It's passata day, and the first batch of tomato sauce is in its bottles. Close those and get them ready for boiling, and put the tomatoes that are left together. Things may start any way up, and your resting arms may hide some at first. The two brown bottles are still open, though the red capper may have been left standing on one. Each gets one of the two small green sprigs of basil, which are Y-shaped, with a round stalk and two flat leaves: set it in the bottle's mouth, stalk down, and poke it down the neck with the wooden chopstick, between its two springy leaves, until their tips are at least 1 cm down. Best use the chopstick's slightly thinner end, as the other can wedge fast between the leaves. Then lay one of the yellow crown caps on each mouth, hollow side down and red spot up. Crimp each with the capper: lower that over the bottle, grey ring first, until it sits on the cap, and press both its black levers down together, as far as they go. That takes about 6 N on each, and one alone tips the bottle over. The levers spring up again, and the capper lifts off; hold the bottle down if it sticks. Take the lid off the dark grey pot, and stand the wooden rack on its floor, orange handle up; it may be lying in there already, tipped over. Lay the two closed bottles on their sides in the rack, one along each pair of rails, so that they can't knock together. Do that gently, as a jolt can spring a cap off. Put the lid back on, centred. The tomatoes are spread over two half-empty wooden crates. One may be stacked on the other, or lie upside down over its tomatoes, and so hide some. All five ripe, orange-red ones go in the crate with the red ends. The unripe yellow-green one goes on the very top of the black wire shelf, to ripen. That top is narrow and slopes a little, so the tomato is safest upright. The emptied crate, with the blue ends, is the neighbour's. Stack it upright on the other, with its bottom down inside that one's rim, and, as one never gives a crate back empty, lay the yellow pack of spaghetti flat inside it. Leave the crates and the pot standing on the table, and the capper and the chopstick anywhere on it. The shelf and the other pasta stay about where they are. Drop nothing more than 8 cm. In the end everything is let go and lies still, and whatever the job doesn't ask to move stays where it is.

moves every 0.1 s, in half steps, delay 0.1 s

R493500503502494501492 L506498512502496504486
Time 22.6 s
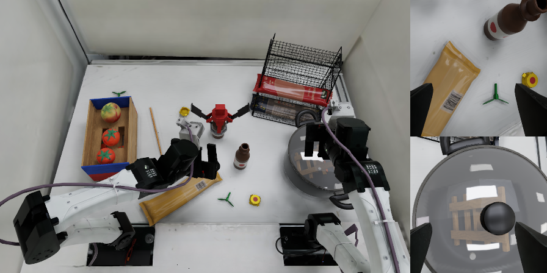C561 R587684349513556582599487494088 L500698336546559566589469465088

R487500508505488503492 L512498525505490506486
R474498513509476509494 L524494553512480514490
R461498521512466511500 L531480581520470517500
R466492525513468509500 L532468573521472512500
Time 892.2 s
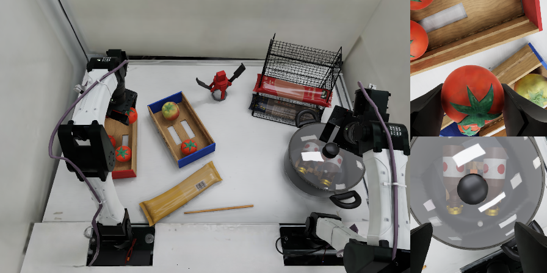C561 R597677345528579554588501452087 L432701382475597506524500597056

L462522481493464503500
L471532482493472503500
L474538484492476501500
L476538486493480503500
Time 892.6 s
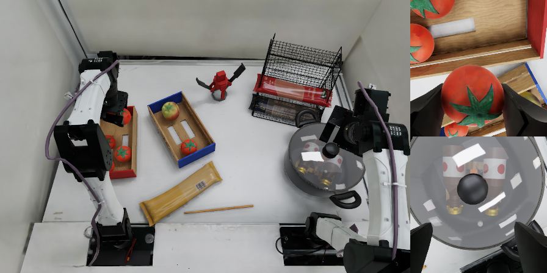C561 R597677345528579554588501452087 L427702380474597501508501600056

L481532492495484504500
L489536492495490504500
L490536493495492504500
L490538493495494504500
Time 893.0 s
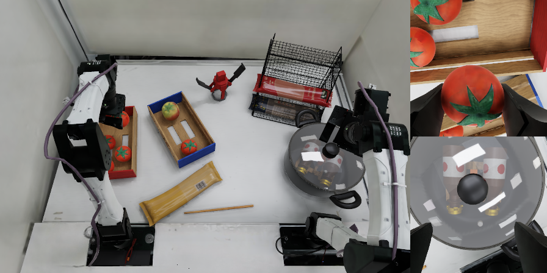C561 R597677345528579554588501452087 L426705380475597499502501600056

L490536493495494504500
L490530493495494504500
L490526490495496504500
L490522490495496504500
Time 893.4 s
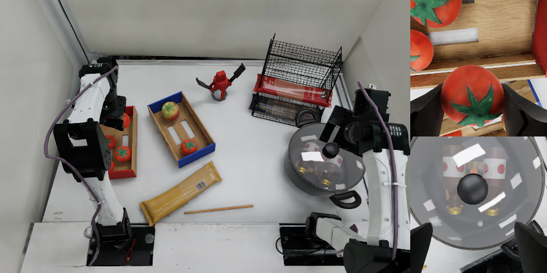C561 R597677345528579554588501452087 L426707380475597499501501600056

L491520489493496503500
L491518489493496503500
L491516489493496503500
L491516489493496503500
L491516489493496503500
L491516489493496503500
L491516489493496503500
L491516489493496503500
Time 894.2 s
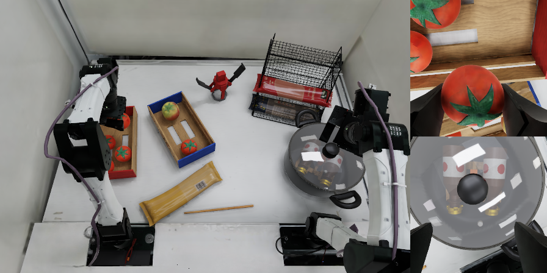C561 R597677345528579554588501452087 L425708380474597499501501600056

L494514491493498503500
L497512493
L498510496
L501510496
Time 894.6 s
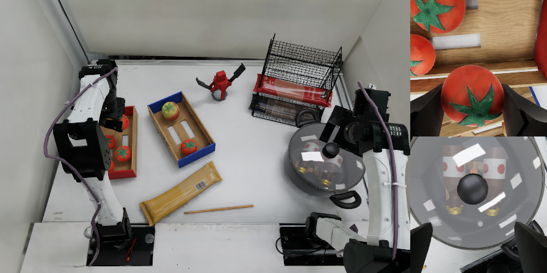C561 R597677345528579554588501452087 L424709380473596498499502600056

L501510496
L500508497
L501508498
L501508498
L501508498
L501508498
L501508498
L501508498
L501508498
L501508498
L501506498
L501504498
hold
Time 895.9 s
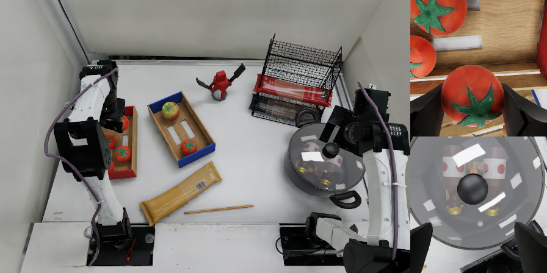C561 R597677345528579554588501452087 L424710379473596496499504600056

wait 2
L502508501
L502516501
L504536501
L509552501
L508560506
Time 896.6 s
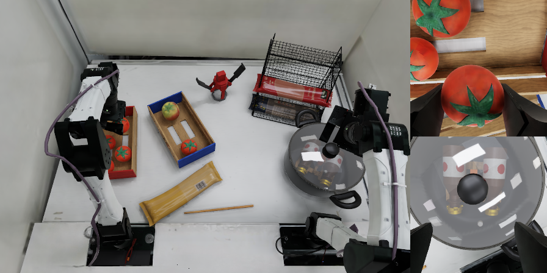C561 R597677345528579554588501452087 L424713378473596494499506600056

L506562512
L503556517507502500500
L502552518509502501500
L502542518509502501500
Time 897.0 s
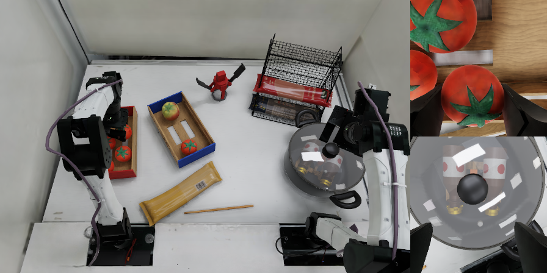C561 R597677345528579554588501452087 L424722377473596493499507600056

L502534518507502500500
L502524518507502500500
L502518514
L503510510
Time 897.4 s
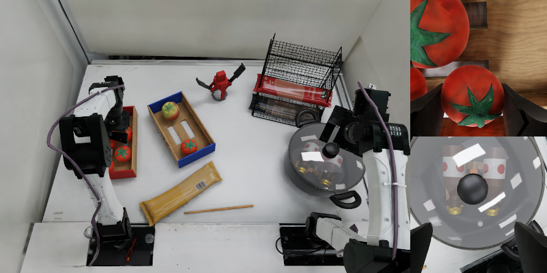C561 R597677345528579554588501452087 L424727378473596494499505600056

L503506507
L503504507
L504504505
L505504503
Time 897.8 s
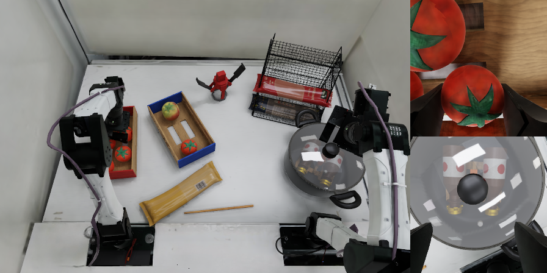C561 R597677345528579554588501452087 L424728379473596495499504600056

L505504503
L503504502500502500514
L503504502500502500512
L503502502500502500510
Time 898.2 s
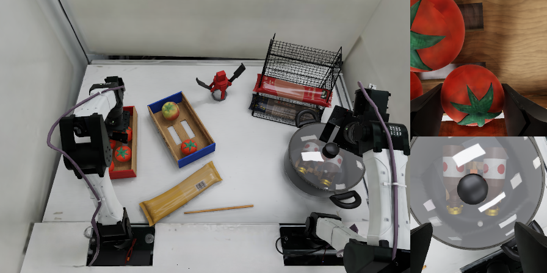C561 R597677345528579554588501452087 L424728379473596496499504600063

L503502502
L503502502
L503502502
L503488502
L503476502
L505446503
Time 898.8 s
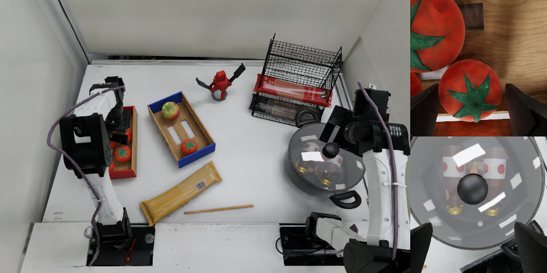C561 R597677345528579554588501452087 L424728379473596495499504600068

L503416507
L504394508
L503386500
L504400491
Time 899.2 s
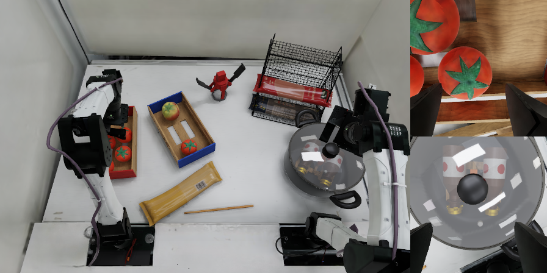C561 R597677345528579554588501452087 L424720381473596496499504600068

L505414486
L505438486
L505454489
L505464493
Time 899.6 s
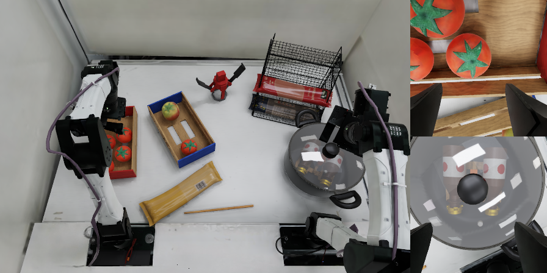C561 R597677345528579554588501452087 L424712380473596494499506600068

L503466500507502500500
L502468504510502500500
L503474507509502501500
L503478507507502500500
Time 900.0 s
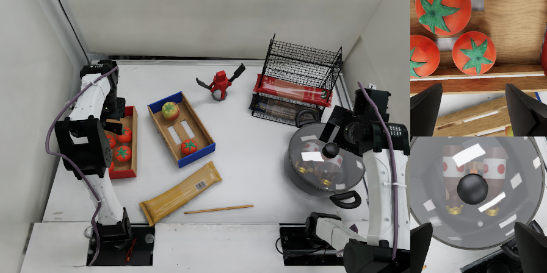C561 R597677345528579554588501452087 L424710379473596493499507600068

L503478507507502500500
L503478507507502500500
L503480507507502500500
L503480507507502500500
L504480508507502500500
L503480507507502500500
L504480508507502500500
L503480507507502500500
L504480508509502501500
L504480508509502501500
L504480508507502500500
L504480508507502500500
L504480508508502499500
L504480508508502499500
L504480508507502500500
L504480508507502500500
L504480508508502499500
L504480508508502499500
L515480506508508499514
L527478504507516497514
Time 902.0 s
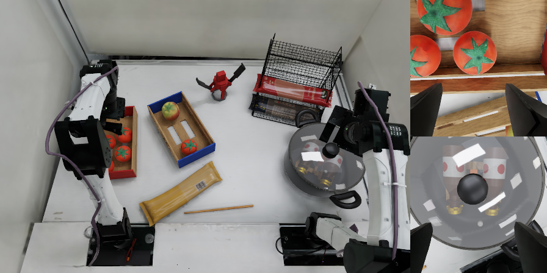C561 R597677345528579554588501452087 L424710379473596493499507600070

L547476499507530497510
L565474494503544495500
L576476489502554494500
L577480483500558493500
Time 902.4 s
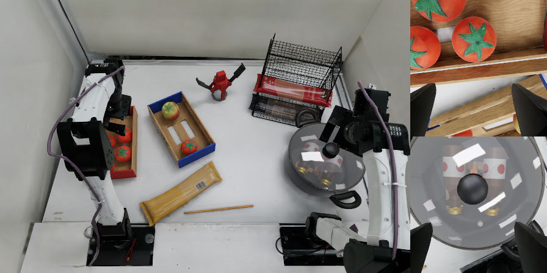C561 R597677345528579554588501452087 L430708378472596497511506599082

L577484481497558490500
L578484479497560490500
L583484480496560488500
L584482478496562488500
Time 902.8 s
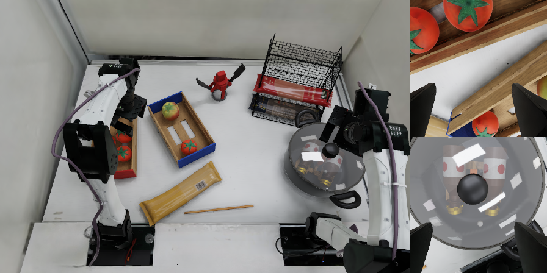C561 R597677345528579554588501452087 L440706376473596502536509593082

L582482477496562488500
L582482477496560488500
L581480479496560488500
L583478480498560486500
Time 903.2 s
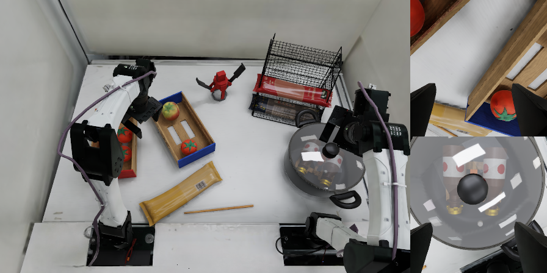C561 R597677345528579554588501452087 L451705373477597505561510579082

L583474482498562486500
L584474485499562487500
L585476486498562486500
L585482484496562488500
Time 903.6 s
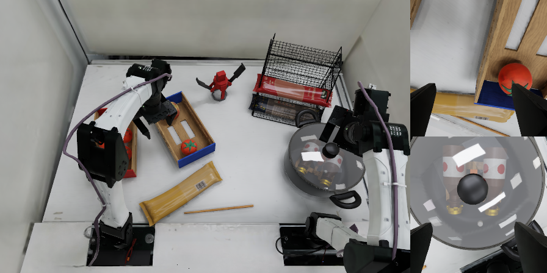C561 R597677345528579554588501452087 L461703370482598509580510559082

L583486482494560488500
L583494482491560489500
L583496482491560489500
L584496481491562489500
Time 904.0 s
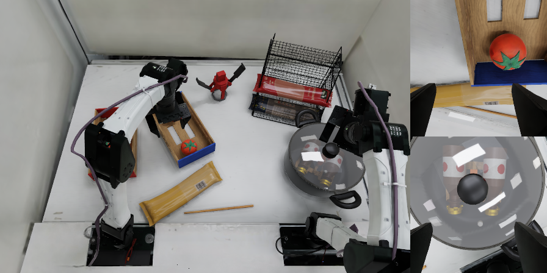C561 R597677345528579554588501452087 L472700367487598512593508535082

L579504482491558489500
L573510483492554490500
L554528489494538491500
L538536495494526491500
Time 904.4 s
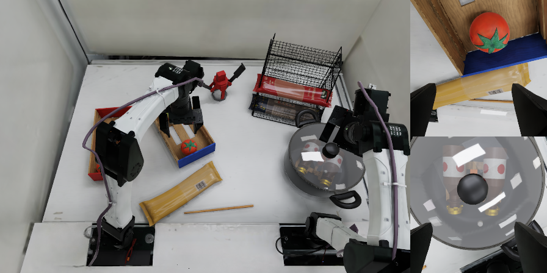C561 R597677345528579554588501452087 L482700365492599511599507510082

L528540502497516490500
L522542503499512492500
L524540504499510492500
L523534506500508490500
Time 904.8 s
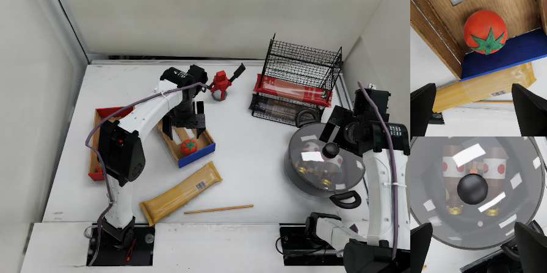C561 R597677345528579554588501452087 L483704364492599510600507504082

L524530507500508490500
L523530506500508490500
L521530505499506492500
L520526502499506492500
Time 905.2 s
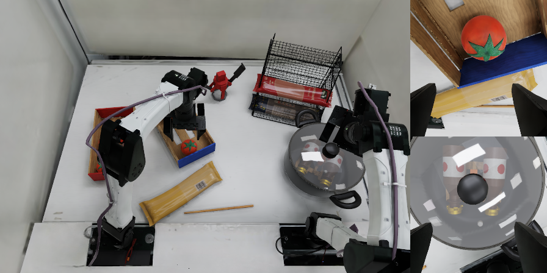C561 R597677345528579554588501452087 L483707364493599510600507503082

L520522502499506492500
L520518502499506492500
L519514501499506492500
L519514501499506492500
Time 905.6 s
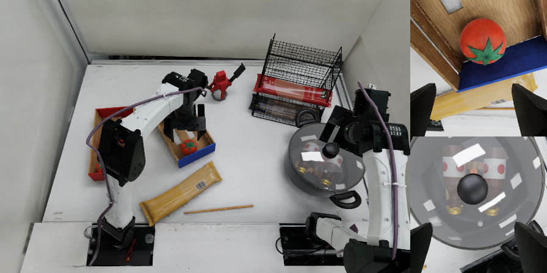C561 R597677345528579554588501452087 L483708364493599511600506503082

L517514500497506493500
L517514500497506493500
L517512500497506493500
L517514500497506493500
L517512500497506493500
L517514500497506493500
L517512500497506493500
L517512500497506493500
L517514500497506493500
L517512500497506493500
L517512500497506493500
L517514500497506493500
L517512500497506493500
L517512500497506493500
L517512500497506493500
L517514500497506493500
L517514500497506493500
L517512500497506493500
L516512499497504493500
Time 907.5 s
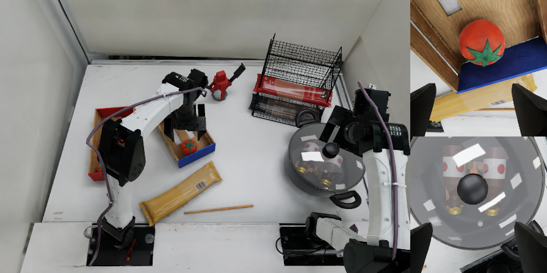C561 R597677345528579554588501452087 L484708365494599511600506502082

L514512498499504494500
L513512499498504496500
L513512499498504496500
L514508500499504494500
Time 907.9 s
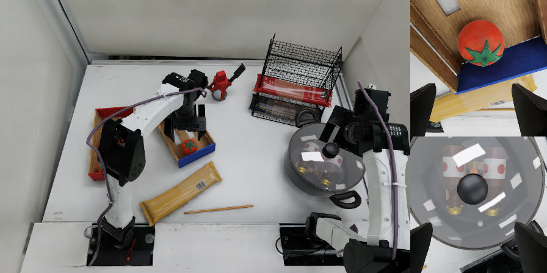C561 R597677345528579554588501452087 L484709365494599511600506502082

L514508500499504494500
L514518500499504494500
L514528500499504494500
L513552502499504494500
L513568502499502494500
L515574506499502494500
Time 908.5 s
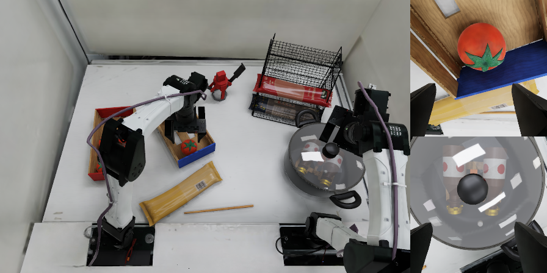C561 R597677345528579554588501452087 L484713364494599510600506502082

L516574511502502494500
L519562515503502492500
L518554513503502492500
L516544511503502492500
